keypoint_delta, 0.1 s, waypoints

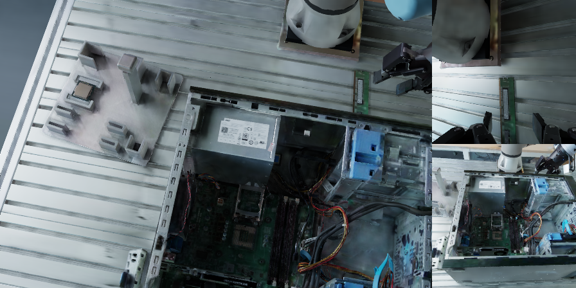R 330 836 459, -48 87 9, 86 49 -16, 55. Camera 896, 0 93 37, 100 0 0

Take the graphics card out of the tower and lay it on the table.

R491475502486503502550517490
